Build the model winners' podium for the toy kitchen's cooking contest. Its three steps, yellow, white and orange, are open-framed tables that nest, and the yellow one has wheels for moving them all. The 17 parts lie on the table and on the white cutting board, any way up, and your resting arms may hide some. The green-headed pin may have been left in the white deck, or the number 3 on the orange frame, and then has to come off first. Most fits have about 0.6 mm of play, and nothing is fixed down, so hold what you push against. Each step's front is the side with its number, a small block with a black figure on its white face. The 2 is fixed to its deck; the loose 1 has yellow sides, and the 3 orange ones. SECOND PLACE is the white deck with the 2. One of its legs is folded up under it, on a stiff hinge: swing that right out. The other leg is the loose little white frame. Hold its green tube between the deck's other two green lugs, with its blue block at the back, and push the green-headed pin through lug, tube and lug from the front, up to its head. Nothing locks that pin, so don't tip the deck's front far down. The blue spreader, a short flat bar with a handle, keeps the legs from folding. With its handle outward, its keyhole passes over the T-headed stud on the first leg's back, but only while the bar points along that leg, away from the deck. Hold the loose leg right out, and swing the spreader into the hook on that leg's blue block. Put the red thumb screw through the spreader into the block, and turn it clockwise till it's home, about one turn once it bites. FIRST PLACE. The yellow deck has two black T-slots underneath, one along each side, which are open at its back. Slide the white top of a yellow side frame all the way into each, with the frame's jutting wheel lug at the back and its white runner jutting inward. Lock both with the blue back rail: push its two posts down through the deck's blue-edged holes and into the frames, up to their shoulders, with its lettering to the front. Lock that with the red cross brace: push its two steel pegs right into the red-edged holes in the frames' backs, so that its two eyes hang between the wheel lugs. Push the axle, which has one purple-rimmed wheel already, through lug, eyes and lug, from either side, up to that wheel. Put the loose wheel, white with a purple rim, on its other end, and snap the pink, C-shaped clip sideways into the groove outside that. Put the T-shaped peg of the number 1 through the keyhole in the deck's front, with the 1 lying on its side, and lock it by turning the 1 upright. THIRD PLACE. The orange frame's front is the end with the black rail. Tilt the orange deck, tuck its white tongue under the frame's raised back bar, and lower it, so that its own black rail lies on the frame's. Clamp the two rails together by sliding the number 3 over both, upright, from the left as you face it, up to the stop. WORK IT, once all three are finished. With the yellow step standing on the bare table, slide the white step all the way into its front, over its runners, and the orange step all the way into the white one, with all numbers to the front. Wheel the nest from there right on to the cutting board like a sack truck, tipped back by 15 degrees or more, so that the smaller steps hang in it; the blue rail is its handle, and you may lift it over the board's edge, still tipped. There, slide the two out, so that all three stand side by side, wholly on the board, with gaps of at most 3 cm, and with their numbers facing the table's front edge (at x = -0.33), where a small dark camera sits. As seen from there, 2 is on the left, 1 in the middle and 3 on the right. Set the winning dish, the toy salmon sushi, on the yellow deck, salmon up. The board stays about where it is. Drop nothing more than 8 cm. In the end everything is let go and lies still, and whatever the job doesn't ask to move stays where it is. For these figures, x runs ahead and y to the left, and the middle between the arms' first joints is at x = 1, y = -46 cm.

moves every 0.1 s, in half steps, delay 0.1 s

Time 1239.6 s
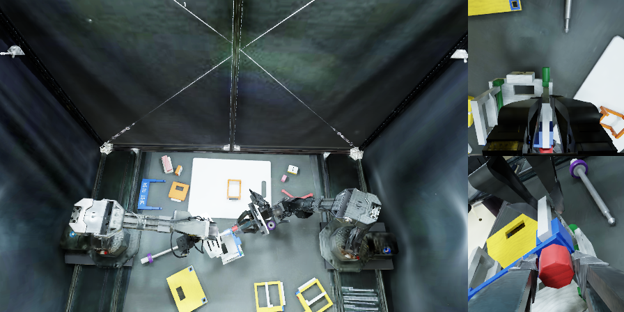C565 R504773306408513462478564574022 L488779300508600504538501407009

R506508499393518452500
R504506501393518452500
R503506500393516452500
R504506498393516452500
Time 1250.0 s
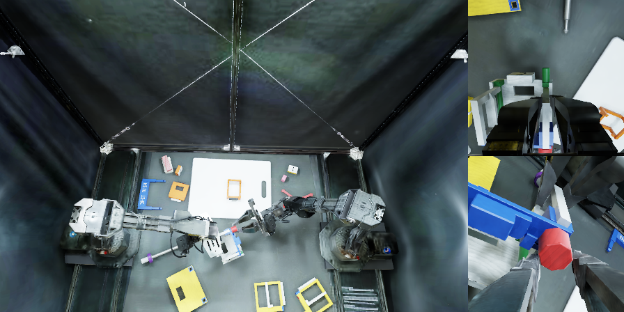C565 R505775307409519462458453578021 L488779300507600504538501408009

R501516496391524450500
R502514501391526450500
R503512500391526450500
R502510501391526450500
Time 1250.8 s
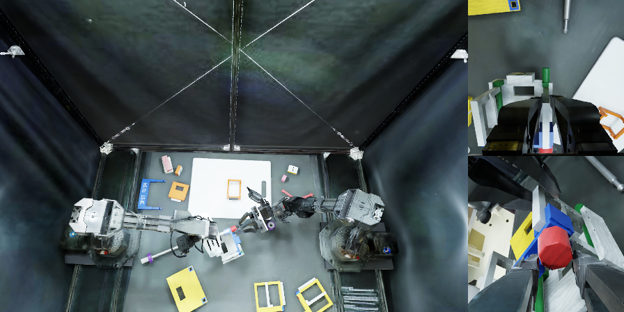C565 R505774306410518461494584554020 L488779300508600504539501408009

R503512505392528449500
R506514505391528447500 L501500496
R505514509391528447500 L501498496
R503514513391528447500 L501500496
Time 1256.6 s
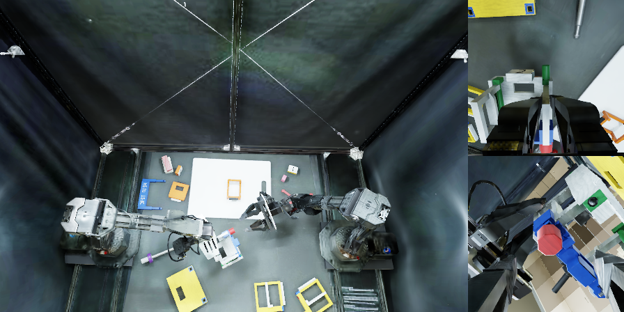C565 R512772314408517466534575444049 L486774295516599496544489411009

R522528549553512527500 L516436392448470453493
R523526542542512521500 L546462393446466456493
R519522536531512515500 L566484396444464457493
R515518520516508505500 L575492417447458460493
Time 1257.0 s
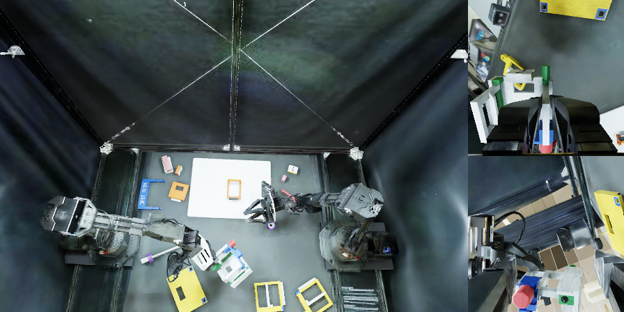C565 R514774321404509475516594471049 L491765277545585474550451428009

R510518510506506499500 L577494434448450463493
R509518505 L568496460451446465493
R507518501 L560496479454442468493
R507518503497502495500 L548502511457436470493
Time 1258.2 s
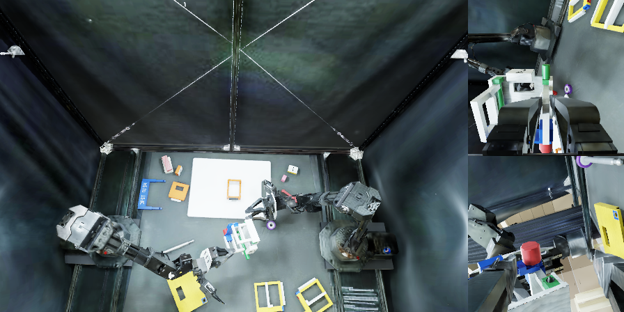C565 R515774323403507478512596476049 L505766289590531531523406527009

R506514502497502495500 L453550590509422476493
R506514502497502495500 L473568578515428476493
R507516503497504495500 L486574571520434475493
R506514502497502495500 L493564551518454481493
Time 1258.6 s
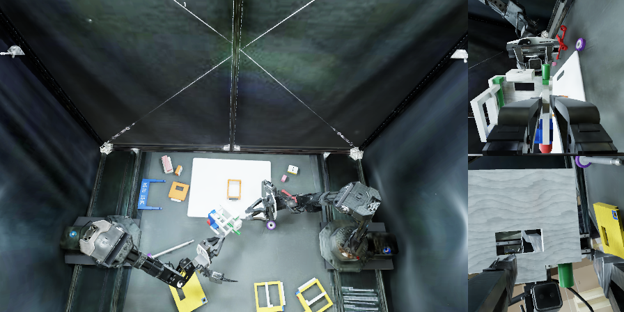C565 R515774323403507477513596476049 L498776304570518569498404527009

R507516501497502495500 L494548536515468484493
R506514502497502495500 L496522520510482490493
R506514502497502495500 L498506509505492494493
R503510500498502496500 L500494503
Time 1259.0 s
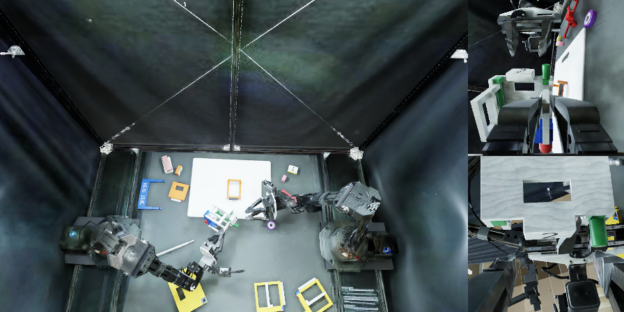C565 R515774323403507478513596476049 L497785309557509582487403519009

R501500498501500498500 L502496501503502497493
L502494501
R501504498 L500494500
R501508498 L499494502
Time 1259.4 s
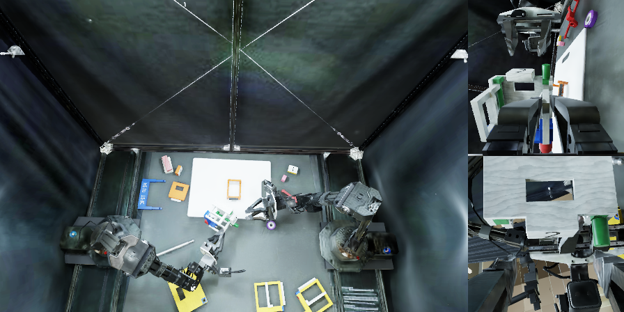C565 R515774323403507477512597477049 L497785309557508582487403519009

R503508500 L499496502
R502508501 L500496500
R503508500 L499496502
R503508500
R502508501
R502508501 L497496503
R501508498
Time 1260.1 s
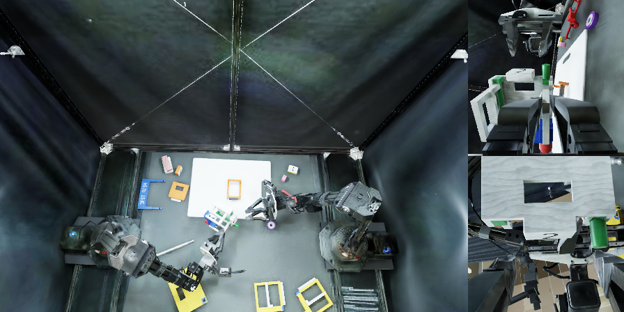C565 R515774322403507477512597477049 L497784309557507582486403519009

R501508498
R502508501
R502508501
R502508501
R502508501
R502508501
R501508498
R493510499
R485512496501500498500
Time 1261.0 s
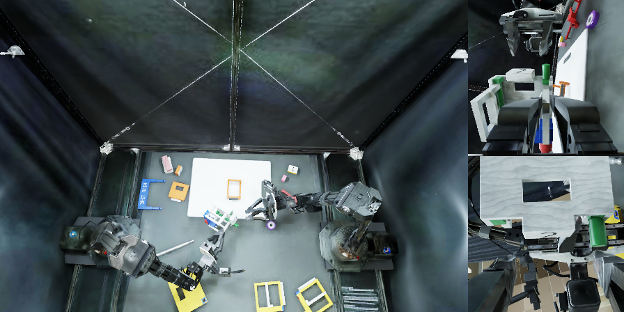C565 R515774323403507477512597477049 L497784309557507582486403518009

R472512493
R463516488503498497500
R460516486
R462514487
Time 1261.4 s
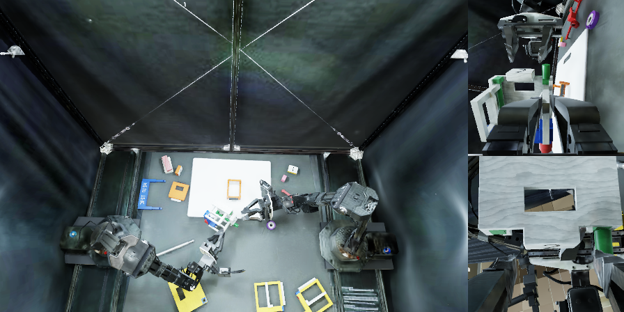C565 R511774322403506477511597478049 L497784309557507582486403518009

R468514489
R474514491
R482514493
R488512496
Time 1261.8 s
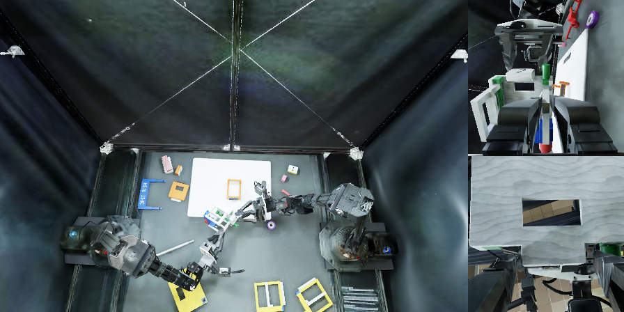C565 R505774320403506477511597479049 L497784309557507582486403518009

R494512498
R496510499
R501510498
R503506500
R504508498
R503506500
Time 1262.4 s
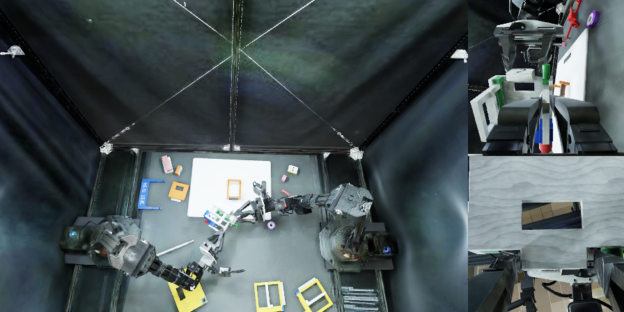C565 R504774320403507477512597479049 L497784309557507582486403518009

R503508500
R503506500
R503506500
R503506500
R503506500
R503506500
R503504500
R503506500
R503506500
R503504500
R503504500
R503502500500502500460
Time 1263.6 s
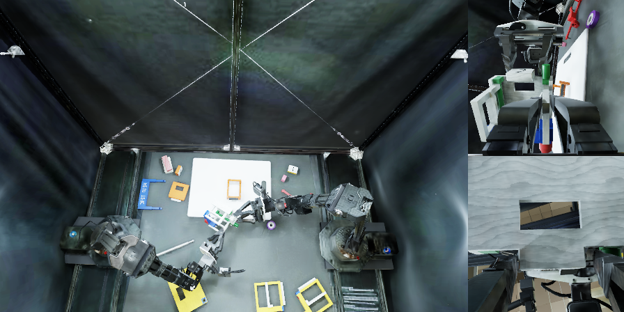C565 R504774320403507476512597479049 L497784309557507582486403518009

R503500500500502500460
R501502498500502500460
R503502500500502500460
R503504500498502499460
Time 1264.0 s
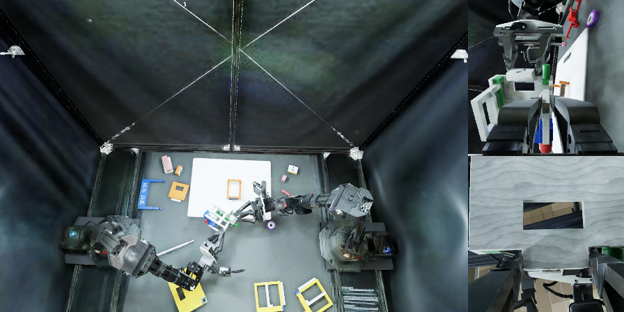C565 R504774320403506477511597479042 L496784310557507582486403518009

R503504500
R503504500
R503504500
R503504500
R503504500
R503504500
R503504500
R503504500
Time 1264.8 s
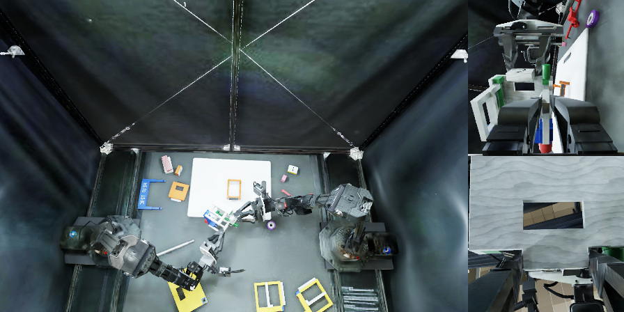C565 R504774320403506477511597479042 L497784310557507582486403518009

hold
R502504501
R502502501 L502500494499500502516
R501500506501500498490 L503498490499500502516
R502500504 L503498490500500500512
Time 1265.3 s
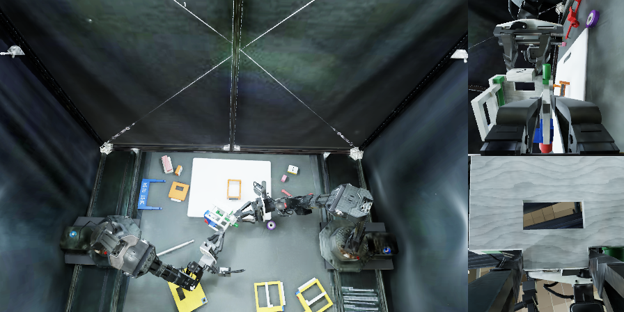C565 R504774320403506478511597478042 L496784310557507582486403518011

R499496504 L505496491
R501496506 L498494490
R501496506 L489496491499500502500
R501496506 L481496479
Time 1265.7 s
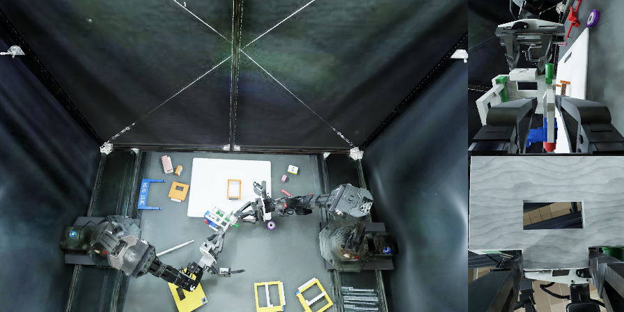C565 R505775320403508477512597479042 L496784309557506582486402517023

R499496504 L474498469
R499494504 L480498455494504498500
R499494504 L486496450488508496500
R499496504 L515492456473518486500
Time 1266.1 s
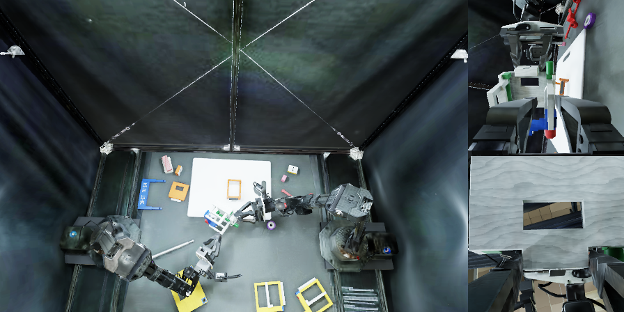C565 R505775320403508477513597479042 L493783304558508581486403519023

R499498504 L543488463460524480500
R491506518511506499490 L567480464446534477500
R481514533520510498490 L581470463438540475500
R462522554539514493490 L580460459434544477500
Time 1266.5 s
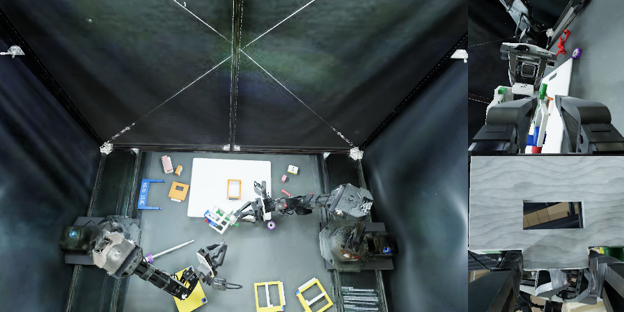C565 R504776321403509479513597482042 L500780296572519567479414546023

R446526564554516490490 L573450451435546478500
R439528585565520483490 L559438443436548484500
R438528596570522480490 L546430437435550488500
R441522604573520474490 L523424436437550495500
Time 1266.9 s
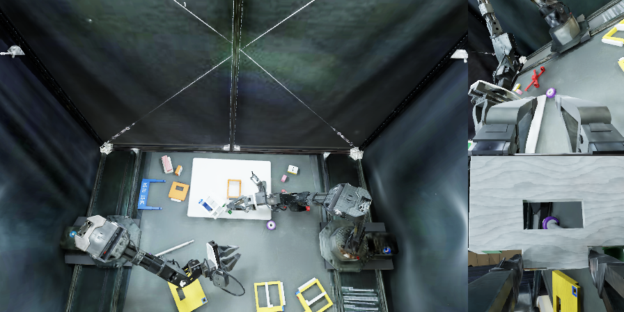C565 R497780334402521495521597514042 L512770287589529535487443581023

R446520608574520470490 L504420438440552501500
R454516604571516463490 L489434450454544506500
R459512601567512459490 L480448461467536509500
R467508592562506452490 L485474477482524509500
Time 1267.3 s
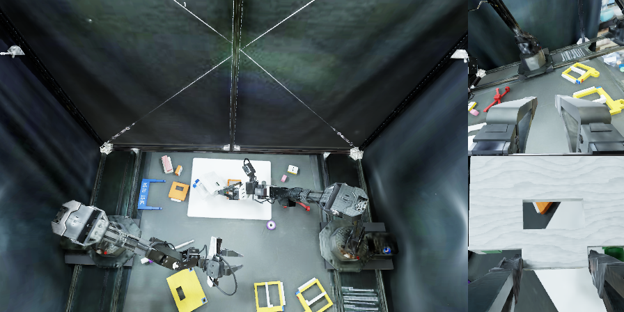C565 R490785352410538520543575551042 L513756278594533498511475596023

R472502585558502447490 L490492490492514507500
R479496568551494443490 L498504496498506506500
R484494551543486440490 L501506498
R488488531536478439490 L503506500
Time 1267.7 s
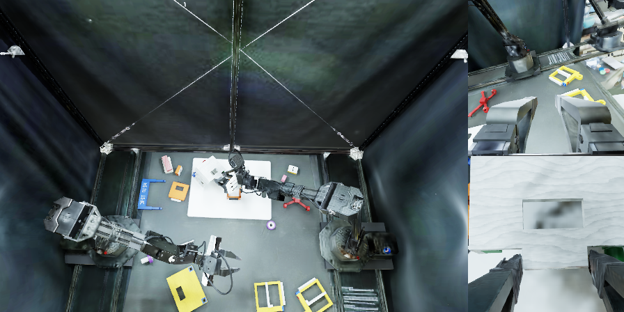C565 R487788367426557536561534571042 L511753275593535488520481596023

R492486517525474443490 L503504503
R490484500509480461490 L505504504
R488484493505486475490 L505504504
R486484491502492488490 L503504503
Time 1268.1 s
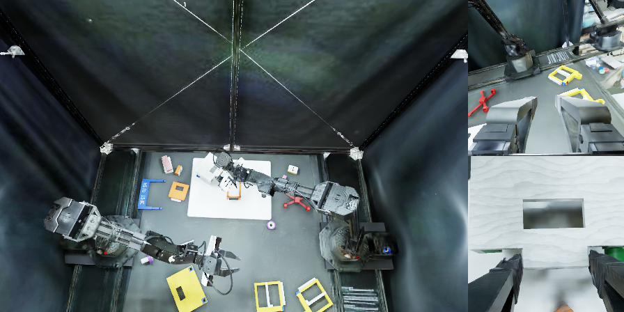C565 R488789370443574536556502583042 L511753275593536487520481596023

R485484496 L505504504
R487478503503500503490 L508502499
R491474511505500504490 L514502499500500500500
R491474511503500505490 L514502499
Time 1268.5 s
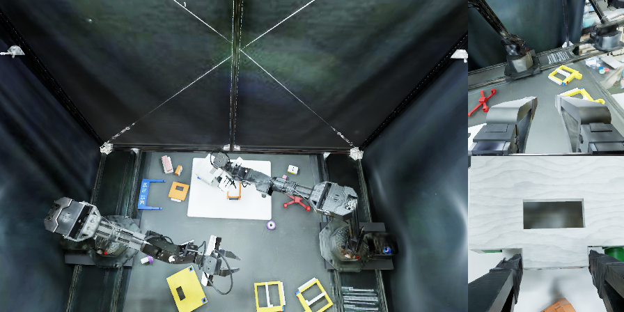C565 R488789369446577535554499584042 L511753275593536487520481596023

R490476510503500505490 L514502499
R488476508503502505490 L513504500
R488474508503500505490 L511504499
R489476507503500505490 L511506499
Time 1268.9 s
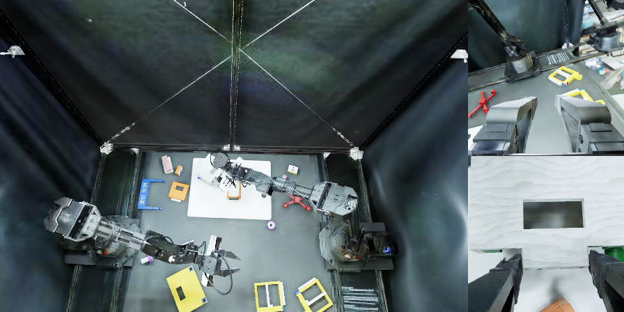C565 R488789369446577535554499584042 L511752275593535487520481596023

R489476507502502507490 L510506500
R488474508503502505490 L511506499
R488476508503500505490 L511506499
R489476507503500505490 L511506499
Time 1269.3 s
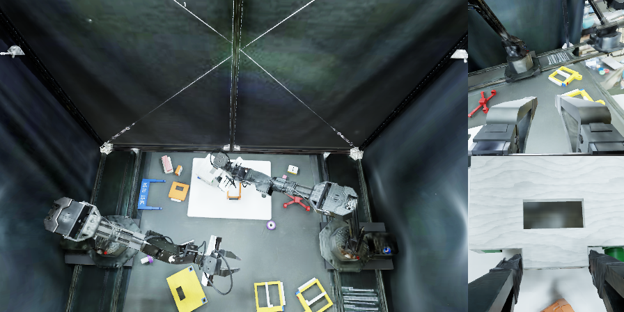C565 R488789369446576535554499584042 L511752275593535487520481596023

R489476507502502507490 L511508499
R489476507503502505490 L511506499
R489474507503500505490 L510508500
R489476507503500505490 L511506499
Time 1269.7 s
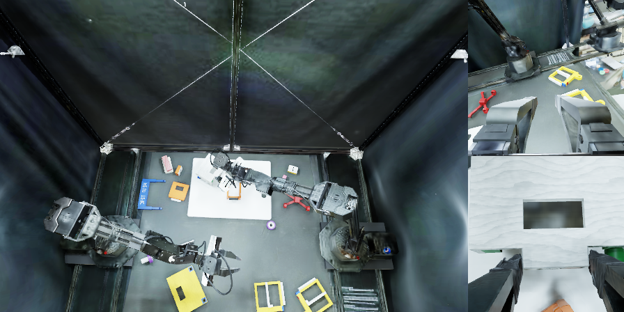C565 R488789369446576536554499584042 L511752275593535487520481596023

R489474507502500507490 L511508499
R489476507502502507490 L511504499
R491476508503502505490 L511506499
R491476508 L511508499
